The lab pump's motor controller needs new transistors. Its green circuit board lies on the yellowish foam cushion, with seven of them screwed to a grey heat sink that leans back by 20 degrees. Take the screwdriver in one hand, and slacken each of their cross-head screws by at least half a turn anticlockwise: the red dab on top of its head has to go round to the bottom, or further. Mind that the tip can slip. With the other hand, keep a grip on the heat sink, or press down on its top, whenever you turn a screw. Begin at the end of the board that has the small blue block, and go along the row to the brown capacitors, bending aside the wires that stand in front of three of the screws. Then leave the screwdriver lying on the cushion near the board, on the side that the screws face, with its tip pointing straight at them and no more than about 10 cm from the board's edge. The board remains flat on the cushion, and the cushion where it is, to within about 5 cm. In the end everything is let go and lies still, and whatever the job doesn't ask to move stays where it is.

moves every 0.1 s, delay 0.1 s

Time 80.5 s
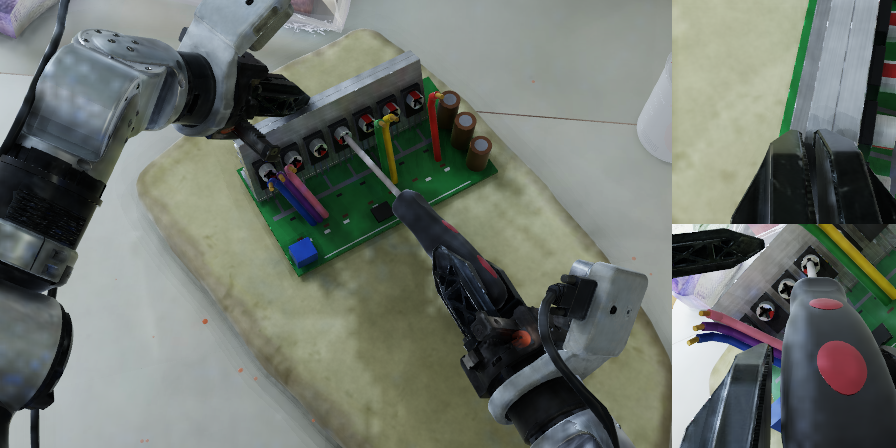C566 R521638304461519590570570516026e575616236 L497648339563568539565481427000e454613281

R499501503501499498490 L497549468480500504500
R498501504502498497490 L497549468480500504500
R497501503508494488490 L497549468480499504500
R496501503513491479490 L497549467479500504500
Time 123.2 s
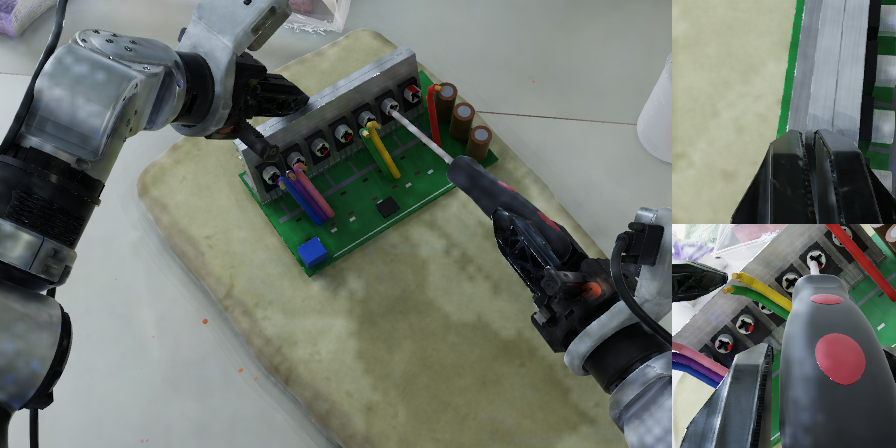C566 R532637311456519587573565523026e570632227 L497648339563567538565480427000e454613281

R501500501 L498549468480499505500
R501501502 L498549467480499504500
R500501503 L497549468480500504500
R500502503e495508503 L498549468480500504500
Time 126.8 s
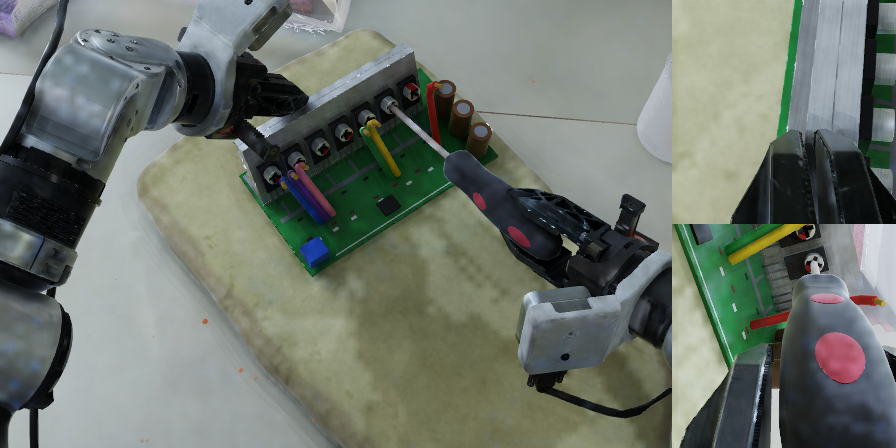C566 R530640311432532565501411545026e573623236 L496648339563568539566481427000e454613281

R502496496503498496490 L498549467480500504500
R506494492503498496490 L498549467479500504500
R509493488502498496490 L497549468480499504500
R514487484492504511490 L496550469480498505500
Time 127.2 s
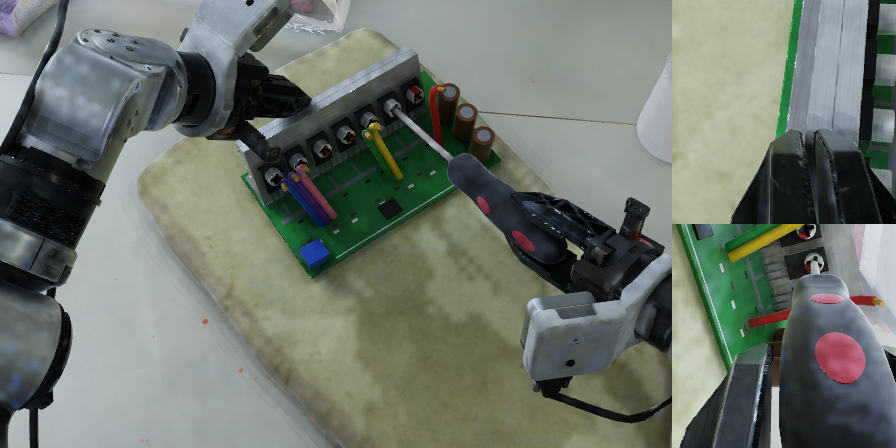C566 R531639309432533565498410544026e574622234 L497647338564567537564479426000e454613281

R518482483482509526490 L494550471481498506500
R521480492476515536490 L493549471481498506500
R521475504477517539490 L493549471481498506500
R519484513476517538490 L493549471481498506500
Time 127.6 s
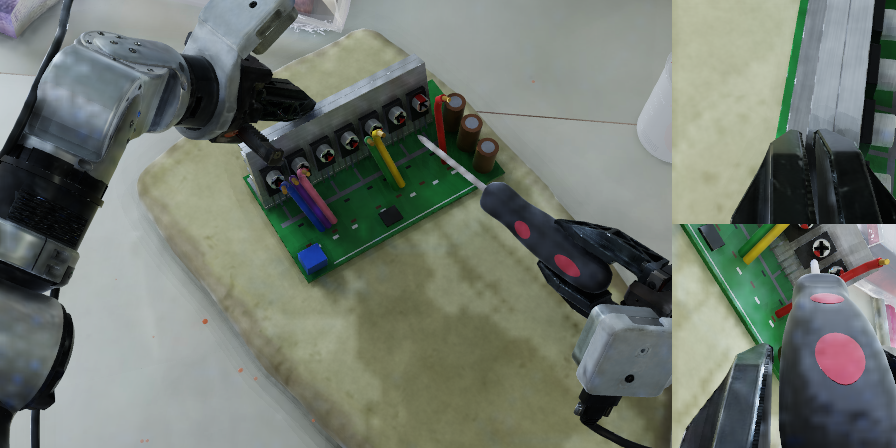C566 R538636304431528566529427562026e575618228 L498648338565567536564478426000e454613281

R517491518476517537490 L493549472481498506500
R507499520479515531490 L493549472481498506500
R496505519481512526490 L493549471482498506500
R488506512489507515490 L493549471482498507500
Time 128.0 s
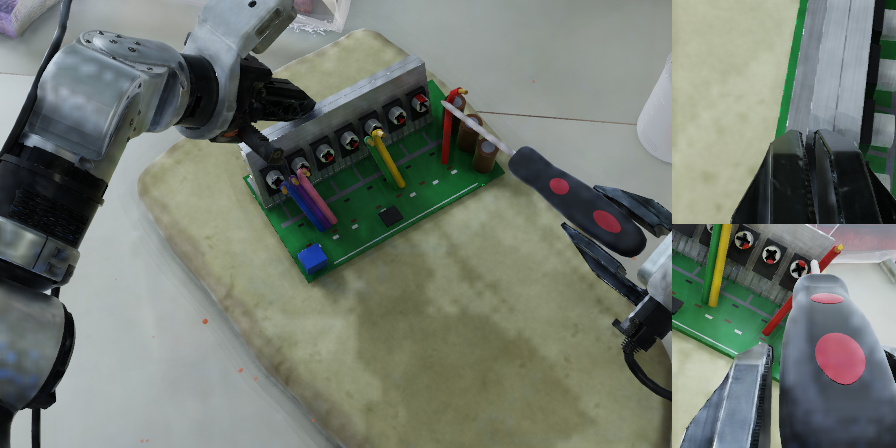C566 R542633310434518573565465567026e575619229 L498648338565567536564478426000e454613281

R484505504495503506490 L493548471482499506500
R484501497498502502490 L493549472481498506500
R484497494499502503490 L493549471481498506500
R491497496493505513490 L493549471481498506500
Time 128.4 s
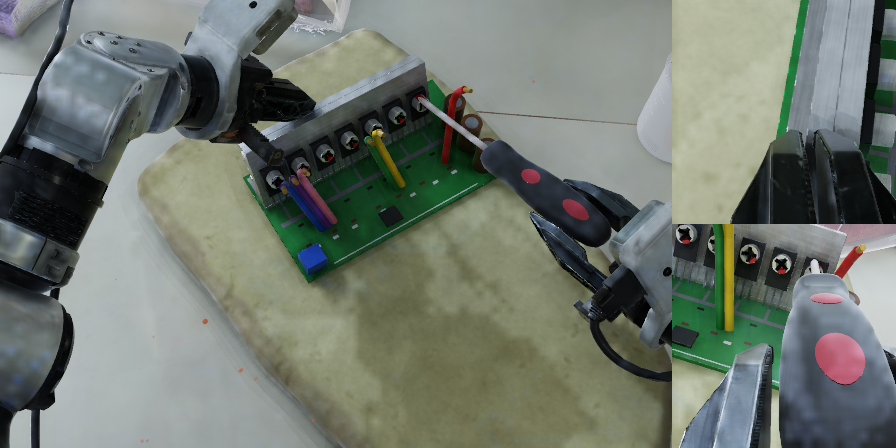C566 R537636312437518575572478566026e574622231 L498648338565567536564478426000e454614281

R499498500486510521490 L493549471482498506500
R506498504478515532490 L493549471482498506500
R507499505473518538490 L493548471481498506500
R506499505471519541490 L493549471481498506500
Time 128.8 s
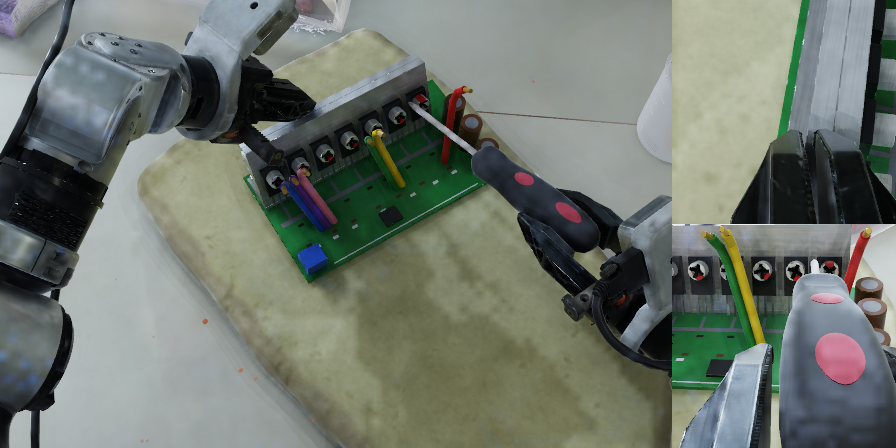C566 R536636312442516580582513556026e574623230 L498648338564567537564479426000e454614281

R503499504470519541490 L493549471481498506500
R502499503477514531490 L493549472481498506500
R501499502484510521490 L493549471481498506500
R500499501493505509490 L493549471481498506500
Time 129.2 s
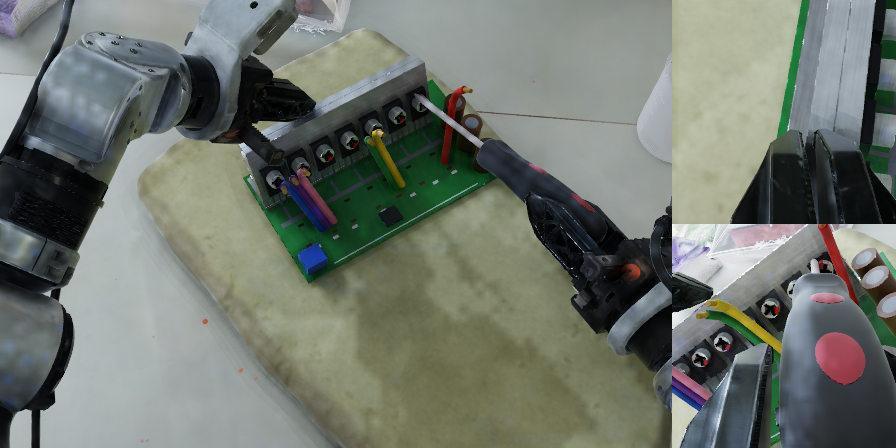C566 R538637314452518586573562528026e573625230 L498648338564567537564479426000e454614281

R500499501497502503490 L493548471482499506500
L493548471481499506500
L493548471481499506500
L493549471481498505500
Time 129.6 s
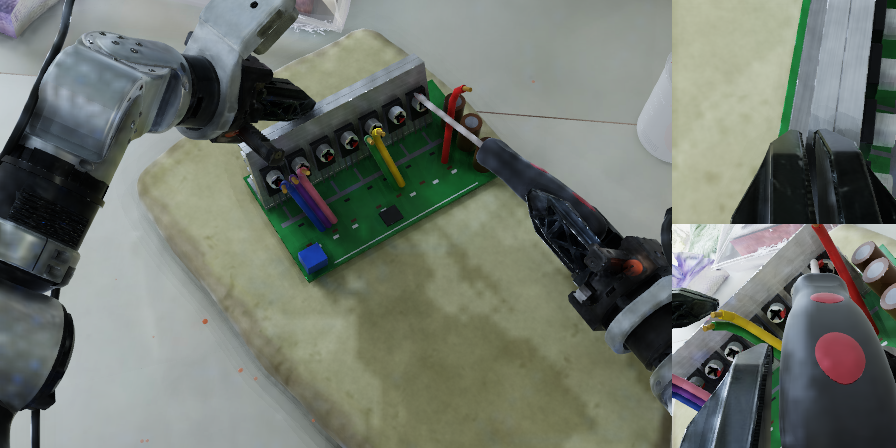C566 R538637314454519587570568523026e573626230 L498648338564567537564479426000e454613281

L493548471481498506500
L493548471482498506500
L493549471481498506500
R497498496500504499490 L493548471481498506500
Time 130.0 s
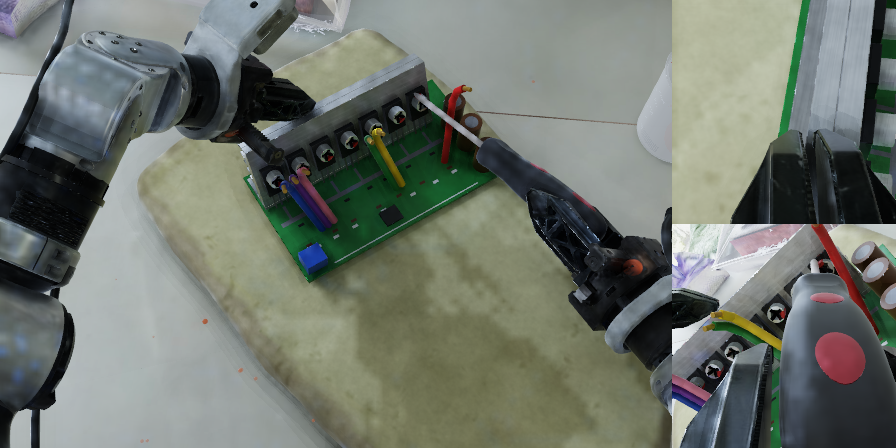C566 R538637314454519587570568523026e573626229 L498648338564567537564479426000e454613281

R494497491500507499490 L493549471481498505500
R496495490500506499490 L493548471481498505500
R502494491501503498490 L493548471481498506500
R506493495e497506492 L493549471481498506500
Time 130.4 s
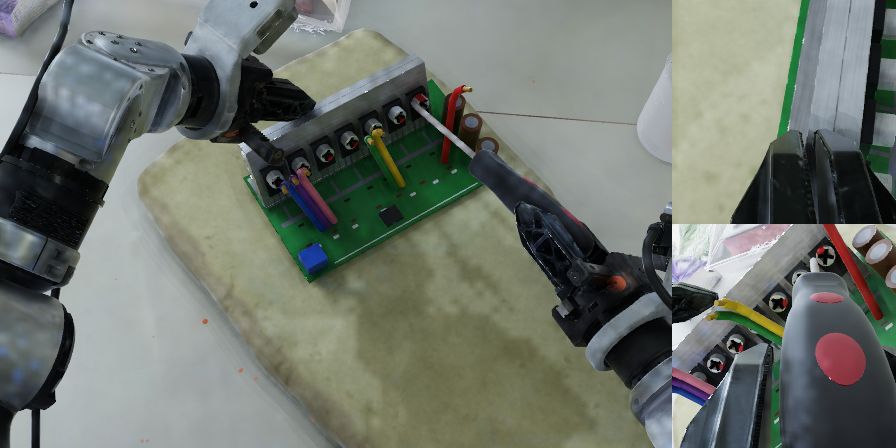C566 R536637311458521588571568518026e572628227 L498648338564567536564479426000e454613281

R506493496e496508493 L493549471481498506500
R506497498 L493549471481498506500
R506502498501500497490 L493548471481498506500
R504502500 L493549471482498506500
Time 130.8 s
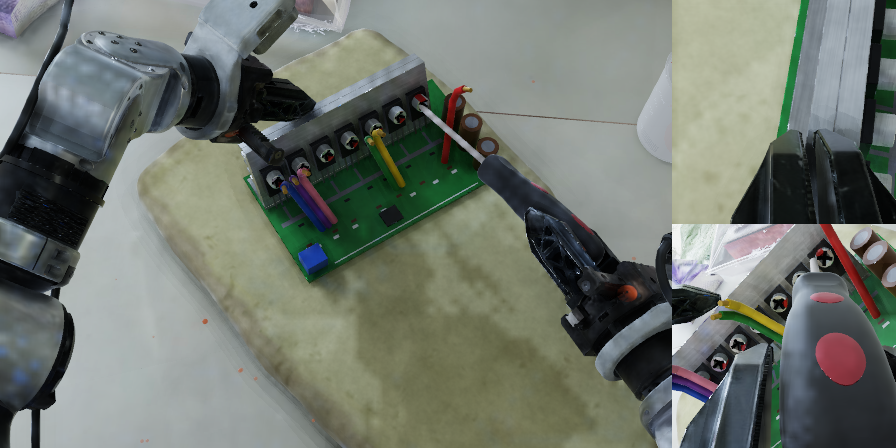C566 R537636310458520589570569518026e571629225 L498648338564567536564479426000e454613281

R504502501e495508498 L493549471482498506500
R503501501e495508499 L493548471481499506500
R503499501502501498490 L493549471481498505500
R504498501502501497490 L493549471481498505500
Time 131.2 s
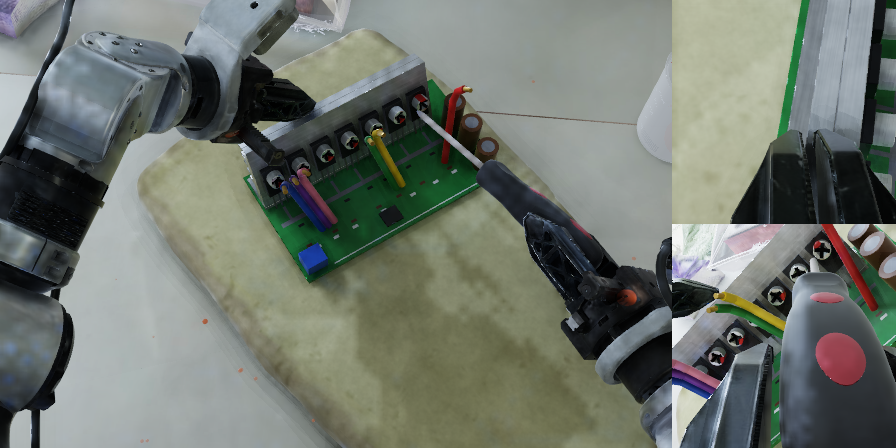C566 R537637310458520588570569518026e570631225 L498648338564567537564479426000e454614281

R503498501502501498490 L493548472482498506500
R503498501 L493549471481498506500
R502498500 L493549471481498506500
L493549471481498506500
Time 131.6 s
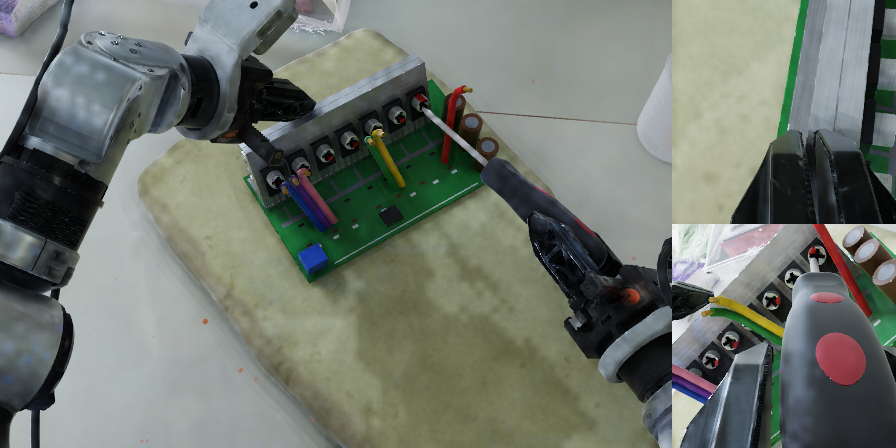C566 R538637310458519589571568518026e570631225 L498648338564567537564479426000e454614281

L493549471481498506500
L493549471481498506500
L493549471481498506500
L493549471481498506500
L493549471481498506500
R501500501499500499490 L493549471481498506500
R500500501 L493549471481498506500
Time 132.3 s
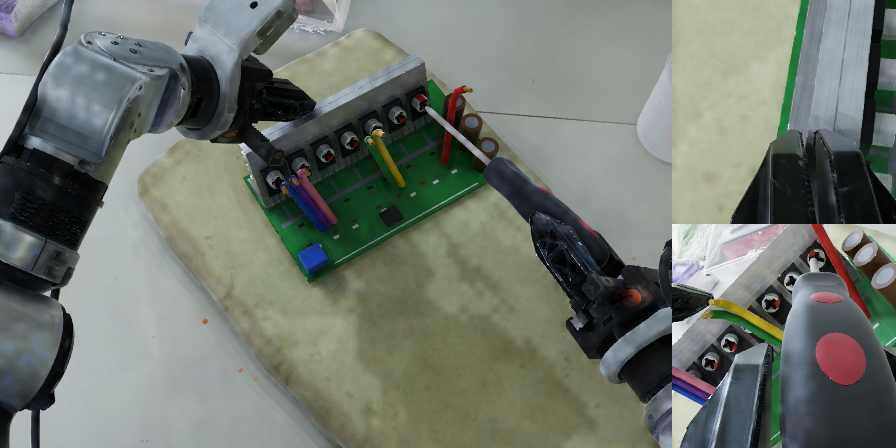C566 R538637310459519589572567519026e570631224 L498648338564567537564479426000e454614281

R500501502 L493549471481498506500
R498500502e495508504 L493549471481498506500
R498501502e494510504 L493549471481498506500
R499502502 L493549471481498506500
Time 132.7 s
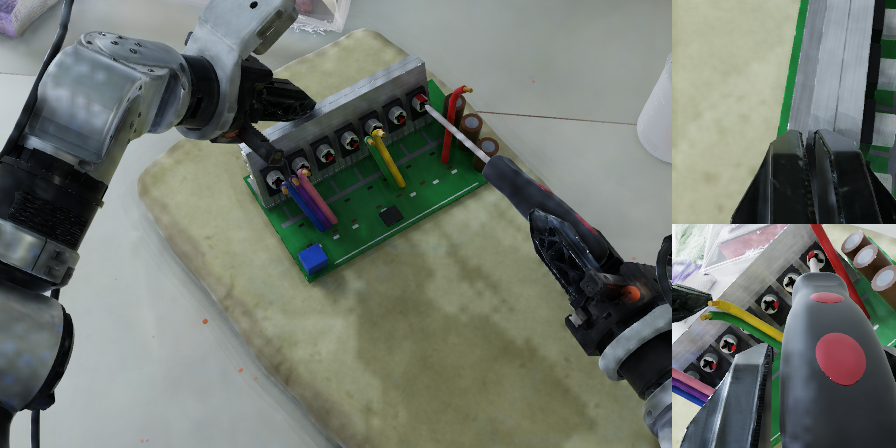C566 R538637310459520589572567518026e569632225 L498648338564567537564479426000e454614281

R501502503 L493549471481498506500
R499502503 L493549471481498506500
R499502503 L493549471481498506500
R498503502 L493549472481498506500
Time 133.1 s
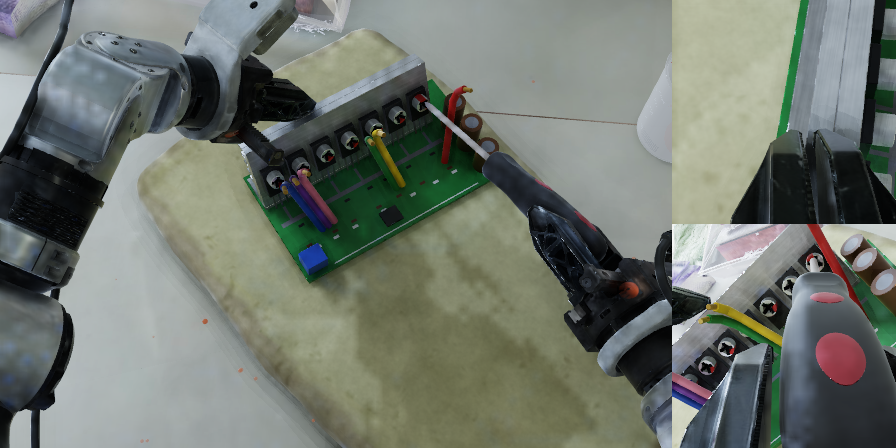C566 R538637311459520589572567518026e568634226 L498648338564567536564479426000e454614281

R498503502e494509504 L493549471481498506500
R498502501e494509503 L493549471481498506500
L493549471482498506500
L493549471482498506500
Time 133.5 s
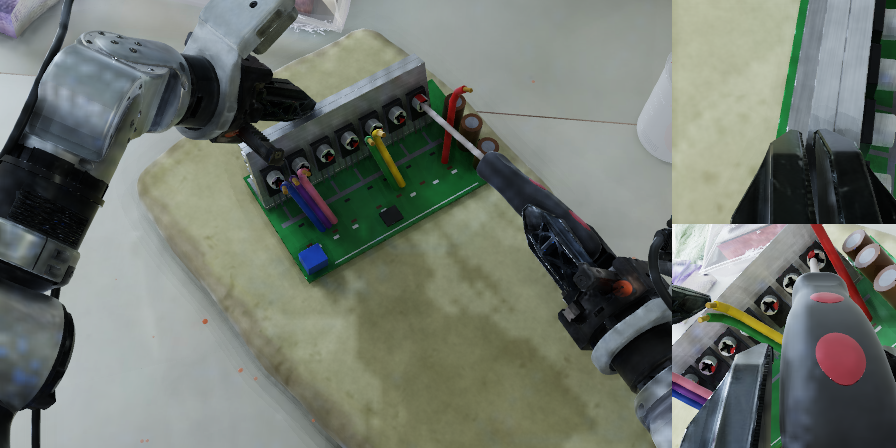C566 R537637311459520589572567518026e567636227 L498648338564567536564479426000e454613281

L493548471481498506500
L493549471481498506500
L493549471481498505500
L493548471481499506500
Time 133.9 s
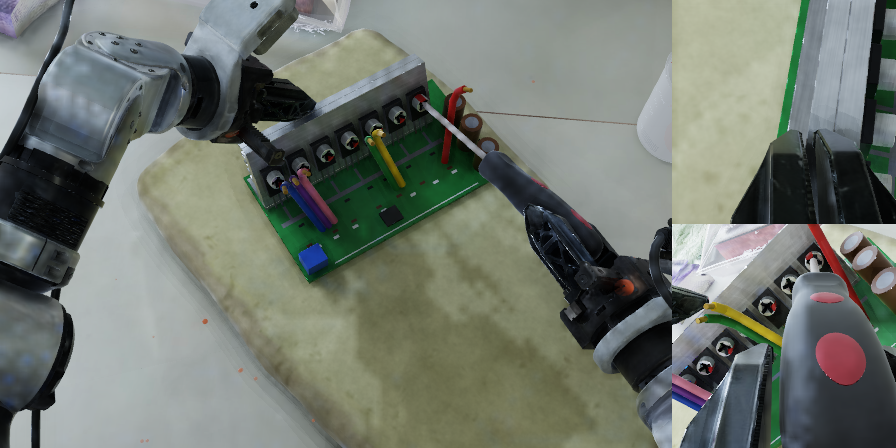C566 R537637311459520589572567518026e567636227 L498648338564567537564479426000e454614281

L493548471481499506500
L493549471481498506500
L493549472481498506500
R500501501 L493549471482498506500
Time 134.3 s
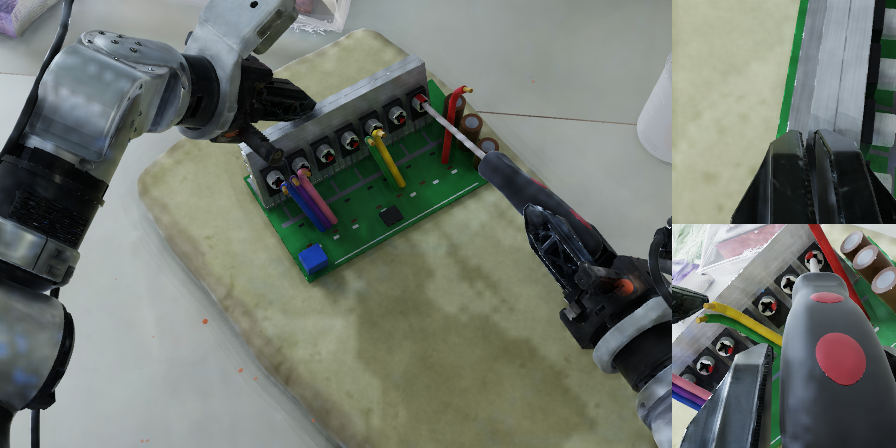C566 R537637311459520589572567518026e567636227 L498648338564567536564479426000e454613281

R499501501 L492549471482498506500
R499501502 L493548471482498506500
R498501502e494507503 L493549471481498505500
R498501502501500499490e493508504 L493549471481498505500
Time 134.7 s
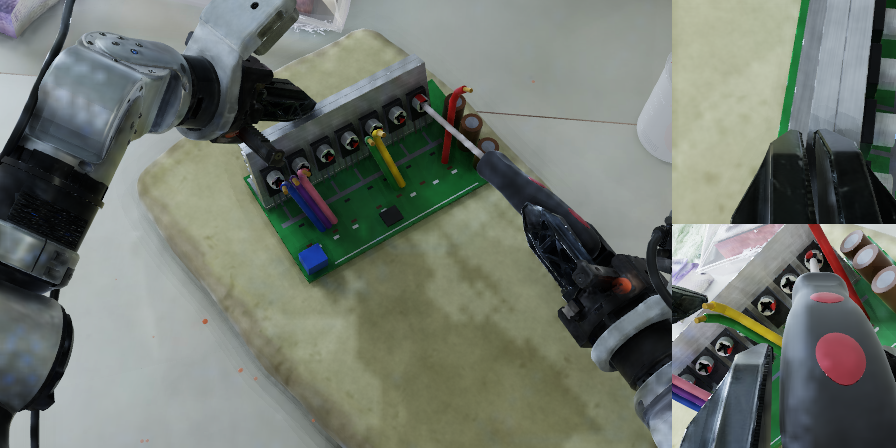C566 R537638312459520589572567518026e566636227 L498648338564567537564479426000e454614281

R499500502502499497490 L493549471481498505500
R499500501508494487490 L493549471481498505500
R498500501513490479490 L493549471481498505500
R497501501518487471490 L493549471481498505500
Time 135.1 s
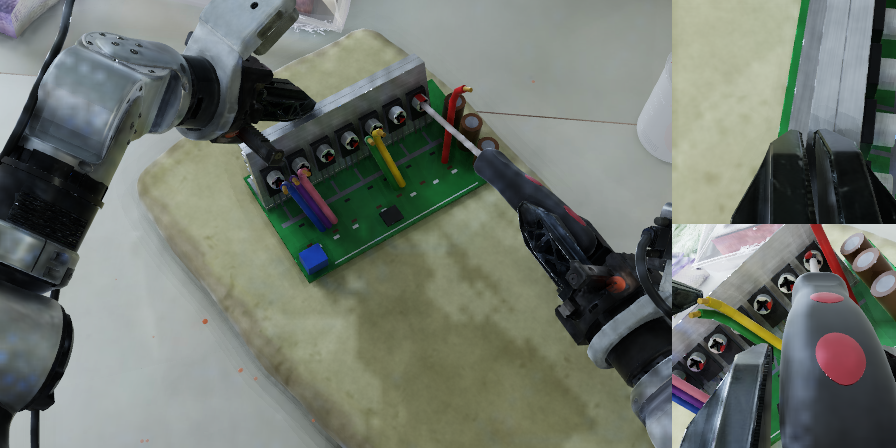C566 R537638312457519588577560524026e566637228 L498648338564567537564479426000e454614281

R497501500521485467490 L493549471481498506500
R497501500523485465490 L493549471481498505500
R498501499523484464490 L493549471480498505500
R498501499523484464490 L493548471480498505500
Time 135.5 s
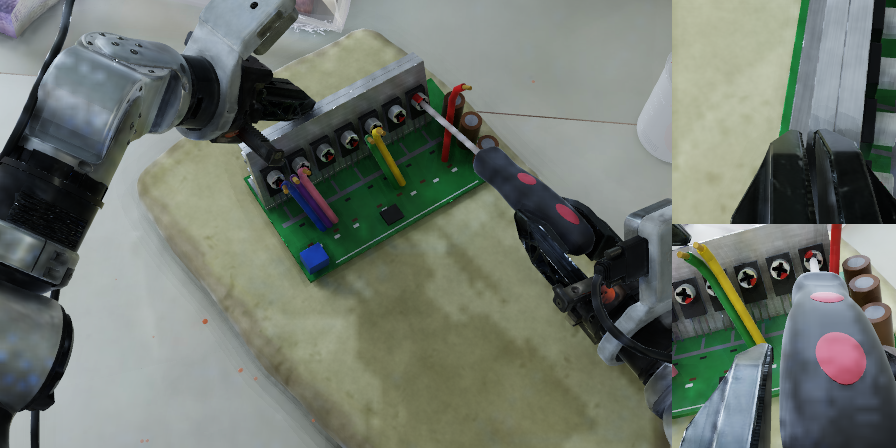C566 R536638312449517585586518548026e568634228 L498648338564567537564479426000e454614281

R499501499523484464490 L493549471481498506500
R499502499524484464490 L493549471481499506500
R499502500524484464490 L493548471482499506500
R499502500524484463490 L493549471481499506500
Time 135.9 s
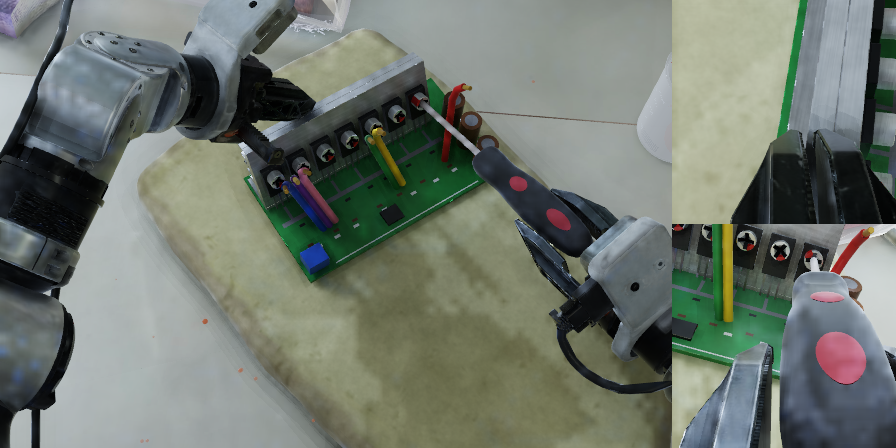C566 R536639312441519578572468562026e570631229 L498648338564567536564478426000e454613281

R498501499523484463490 L493548471482498506500
R499502499523485464490 L493549471481498506500
R499502499523485464490 L493548471481498506500
R500502499519487470490 L493548471481498506500
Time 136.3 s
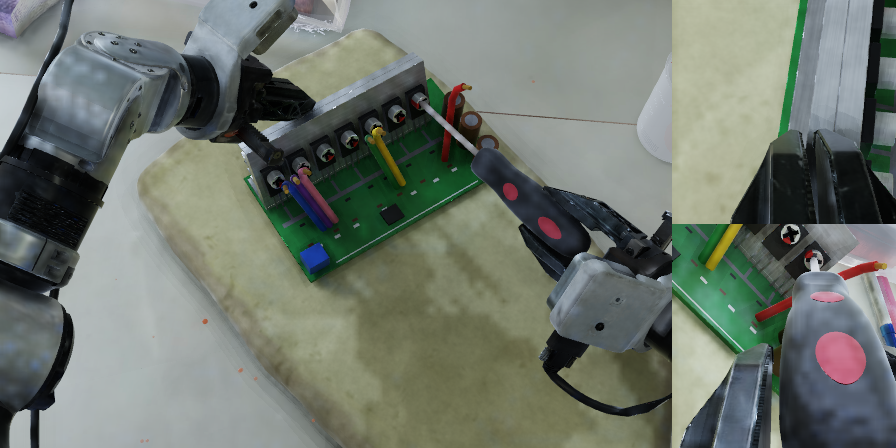C566 R535639311436526572536427558026e572628231 L498648338564567537564479426000e454614281

R500502500515490476490 L493548471481498506500
R501502500506496491490 L493548471481498506500
R500502500498501502490 L493549471481498506500
R501501500496502506490 L493548471481498506500
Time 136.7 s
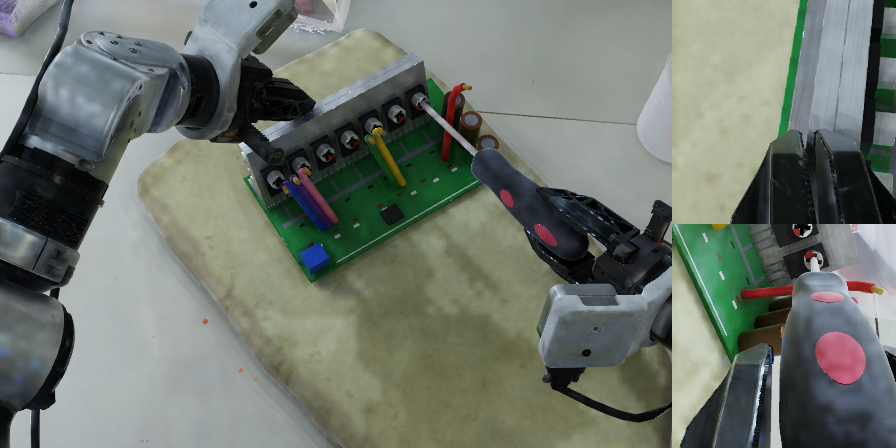C566 R535640311436531570510413548026e572626233 L498648338564567537564479426000e454613281

R501501500497502505490 L493548471481498506500
R500501500498501502490 L493548471481498506500
L493548471481498506500
L493548471481498506500
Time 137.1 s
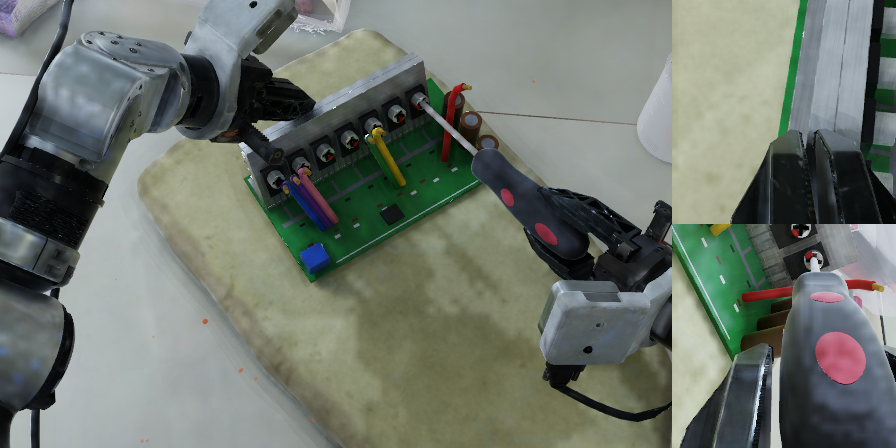C566 R535640311435530570514414550026e572626233 L498648338564567537564479426000e454613281

L493548471481498506500
L493548471481498506500
L493548471481498506500
R503499498500499501490 L493548471481498506500
R505497496500498500490 L493548471481498506500
R504497497495501508490 L493548471481498506500
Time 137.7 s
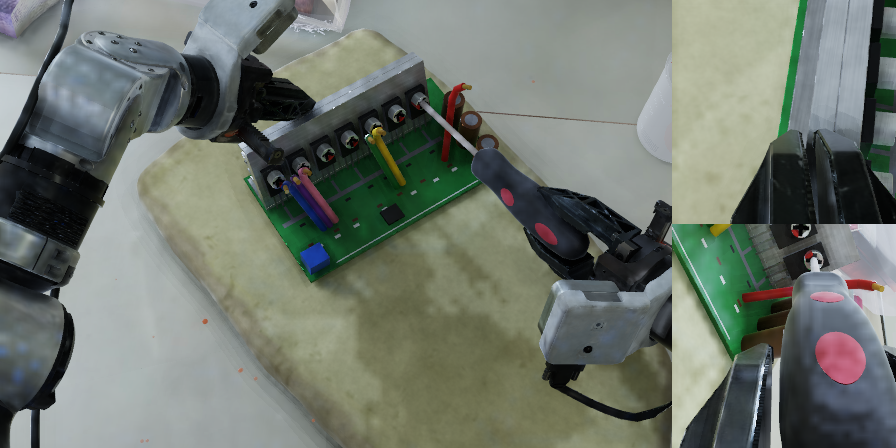C566 R535640311435530570514414550026e572626233 L498648338564567537564479426000e454613281

R503498498489506515490 L493548471481498506500
R502498500483511526490 L493548471481498506500
R501498500479514532490 L493549471481498506500
R501498500477515535490 L493549471481498506500
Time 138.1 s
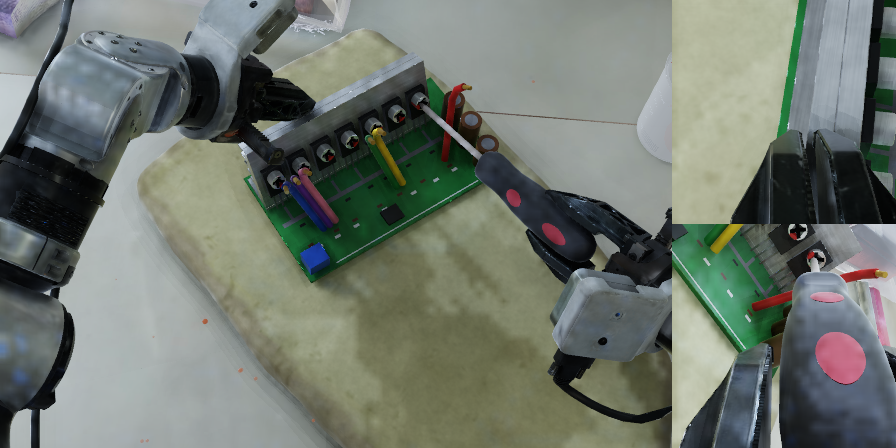C566 R536639311435526571534426558026e572627231 L498648338564567536564479426000e454613281

R501497500476515536490 L493548471481498506500
R501497500476515536490 L493548471481498506500
R501498500476516536490 L493548471481498506500
R501498500476516536490 L493549471481498506500
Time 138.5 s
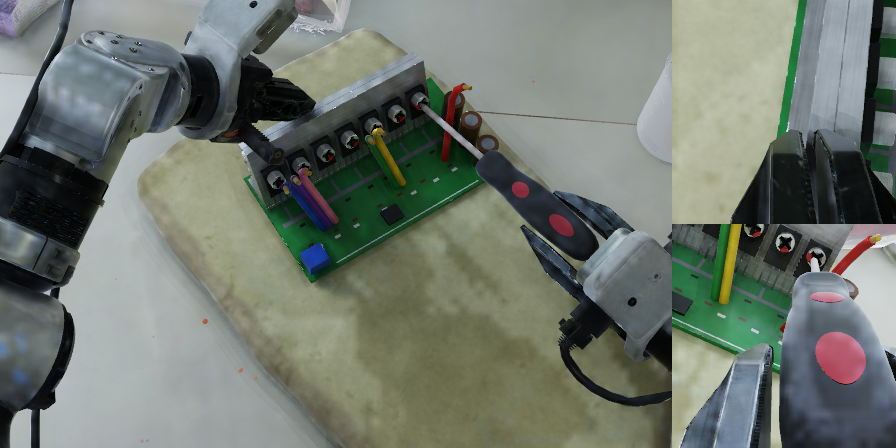C566 R536638311440519577570466563026e571629229 L498648338564567536564479426000e454613281

R501498500476515536490 L493549471481498506500
R501498500476515535490 L493549471481498506500
R501499499476515535490 L493549471481498506500
R500499499476515535490 L493548471481498506500
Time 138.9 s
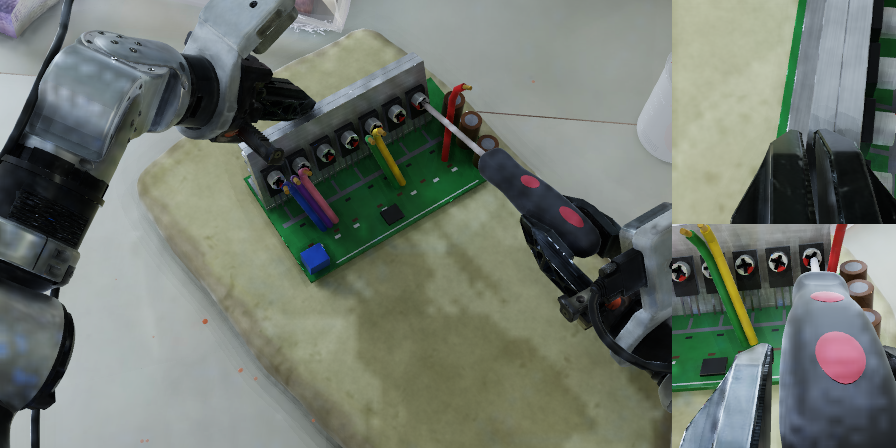C566 R537638312448517584585517549026e569632228 L498648338564567536564479426000e454613281

R500499499477515535490 L493549471481498506500
R500499499480512530490 L493549471481498506500
R500498499484510525490e497504500 L493548471481498506500
R500498500490505515490 L493548471481498506500
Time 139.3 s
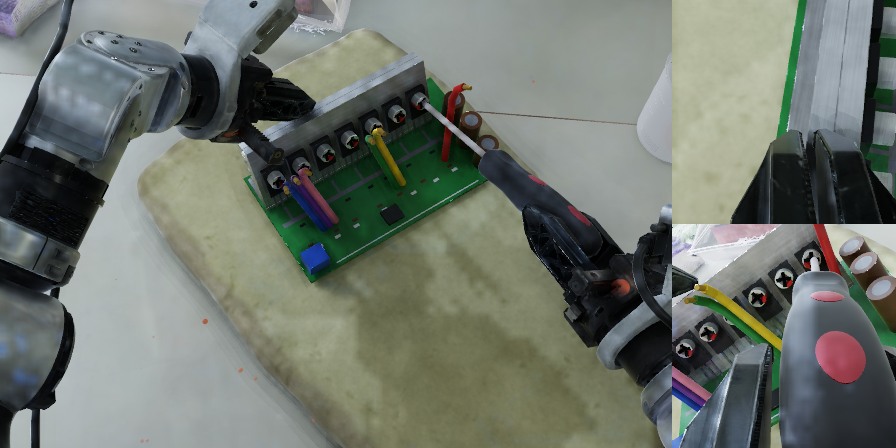C566 R537638312457519588577558525026e567636228 L498648338564567536564479426000e454613281

R499499500496502507490 L493549471481498506500
L493549471481498506500
L493548471482498506500
L493549471481498506500
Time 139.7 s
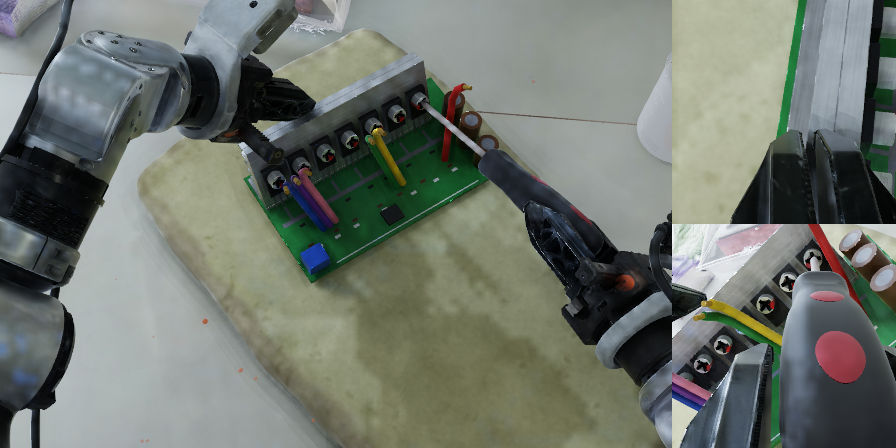C566 R538638312458520588572566519026e567636228 L498648338564567536564479426000e454613281

L493548471481498506500
L493549471481498505500
L493549471481499506500
L493549471481498506500
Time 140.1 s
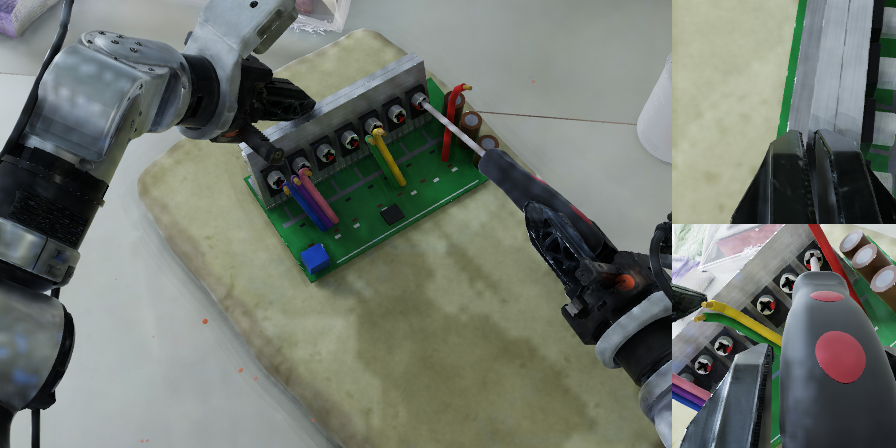C566 R537638312458520588572567519026e567636228 L498648338564567537564479426000e454613281

R499500500 L493549471481498506500
R499501501 L493549471482498506500
R498501502500500499490 L493549471482498506500
R498501503502499497490 L493548471481498506500
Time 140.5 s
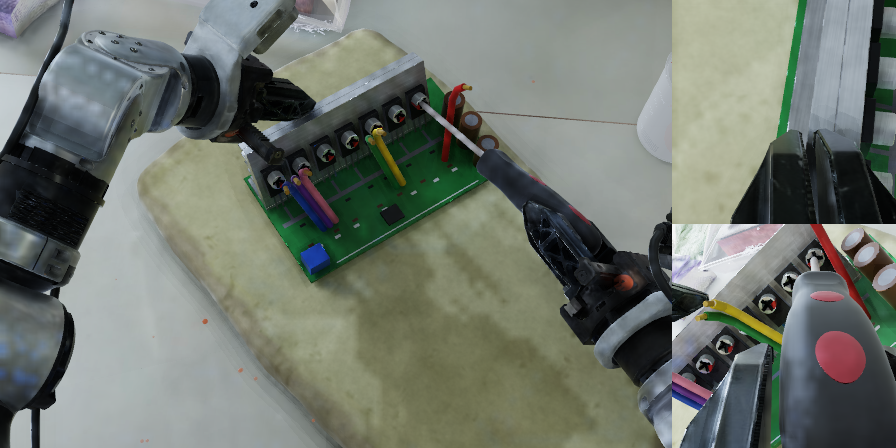C566 R537638312458520588572567519026e567636228 L498648338564567537564479426000e454613281

R497501503508495488490 L493549471481498505500
R496502502514490479490 L493549471481498505500
R497501501519486470490 L494548470481499505500
R498501500523484465490 L493548470481499505500
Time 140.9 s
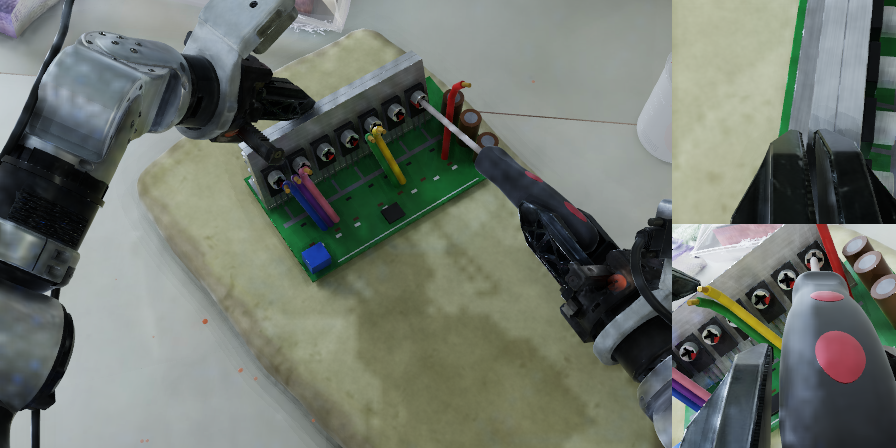C566 R537638313455518587580552531026e568635229 L498648338564567537565479426000e454613281

R498502500525483462490e504494501 L494548470481499505500
R498502500526483461490 L493549471481499506500
R498502500526483461490 L493549471481498506500
R498501499526483461490 L493549471481498506500
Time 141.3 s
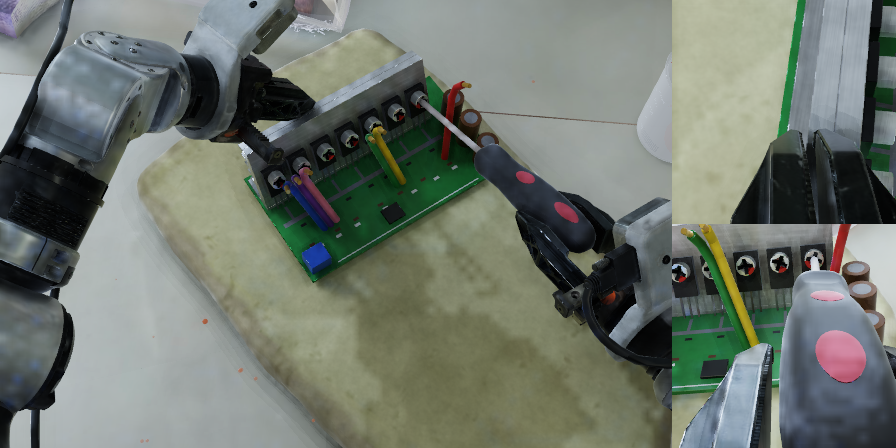C566 R536638313445517582584503555026e569632229 L498648338564567537564479426000e454613281

R499501499526483461490 L494548471481498506500
R499501500527482460490 L493548471481498506500
R499501500527482460490 L493548471481498506500
R499501499527482460490 L494548471481498506500
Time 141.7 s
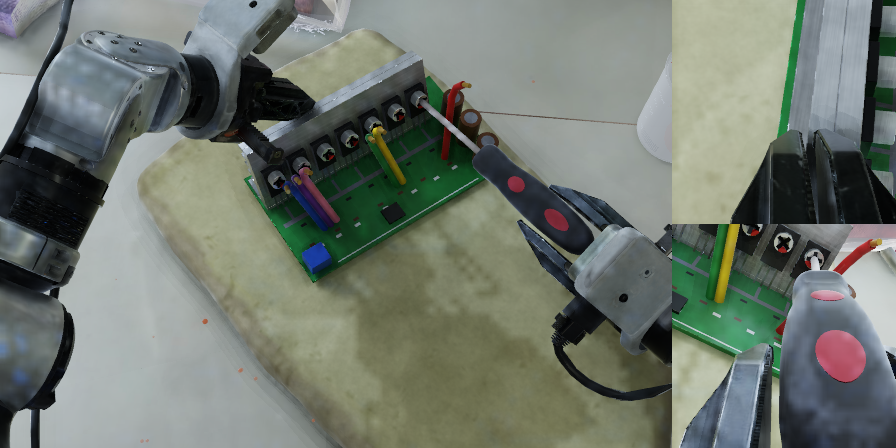C566 R536639312438521575559450563026e571629231 L498648338564567537564479426000e454613281

R499502499527483461490 L493548471481498506500
R499502499526483461490 L493548471481498506500
R499502500521486468490 L494548471481499505500
R499502500516489476490 L493549471481499506500
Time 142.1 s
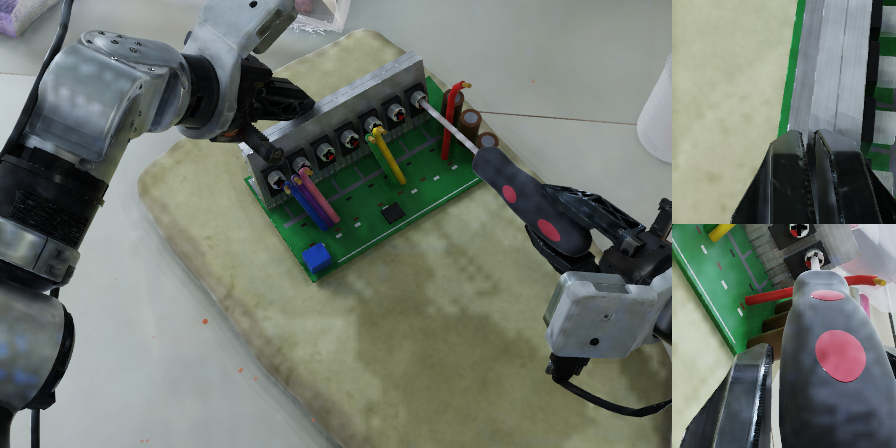C566 R536640312435531569514415550026e572627234 L498648338564567537564479426000e454613281

R500502500507496491490 L493549471481498506500
R500502500499501502490 L493548471482498506500
R500501500497502505490 L493548471482498506500
R500500500497502504490 L494548470481498506500
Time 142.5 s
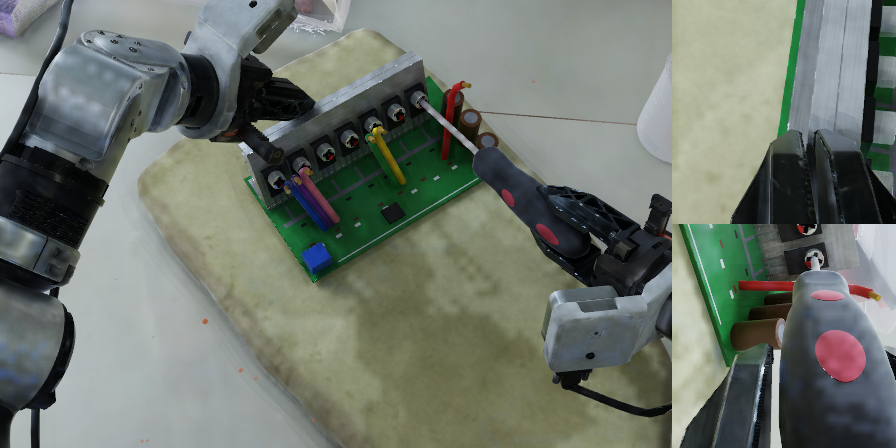C566 R536640312435533568500410544026e573625235 L498648338564567537564479426000e454613281

L493548471481498505500
L493549471481498505500
L494548471481499505500
L493549471481498506500
